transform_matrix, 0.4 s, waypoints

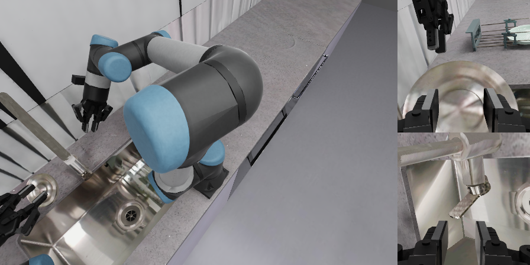R 376 -116 468, -6 63 -78, -13 -78 -61, 22. L 272 122 505, 25 -94 -22, -96 -22 -17, 33. Camera -196 -4 1077, 35 -44 -83, -79 -62 0
right matrix: 0.989 -0.134 -0.065 0.376 -0.065 -0.778 0.625 -0.116 -0.134 -0.614 -0.778 0.468; gripper: 0.022
left matrix: -0.113 -0.960 0.255 0.272 -0.256 -0.220 -0.941 0.122 0.960 -0.171 -0.221 0.505; gripper: 0.033

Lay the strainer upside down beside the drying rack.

right matrix: 0.957 0.255 -0.135 0.292 0.250 -0.499 0.830 0.034 0.145 -0.828 -0.541 0.534
left matrix: -0.113 -0.960 0.255 0.272 -0.255 -0.220 -0.942 0.122 0.960 -0.171 -0.220 0.505; gripper: 0.000
